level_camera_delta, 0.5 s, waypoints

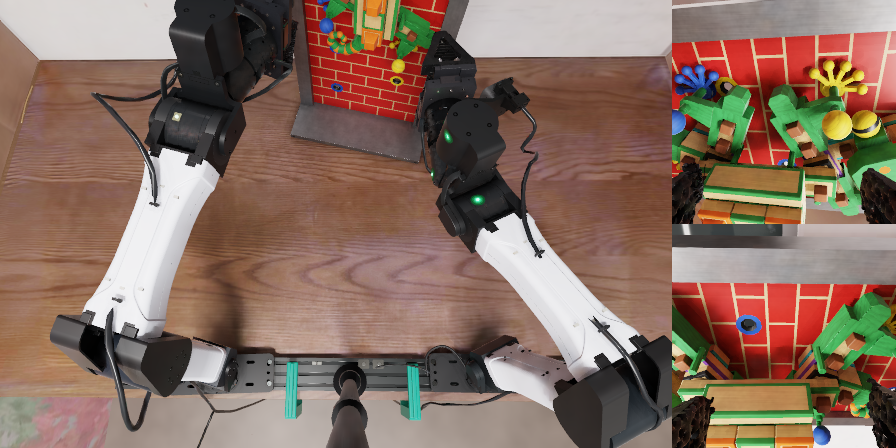R 144 493 432, -3 1 100, 6 100 -1, 75. L -68 424 471, 39 15 91, 13 -99 11, 74. Camera 873, -1 94 34, 100 1 0

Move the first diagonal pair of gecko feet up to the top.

R480530498491492497501 L497509502499499501501
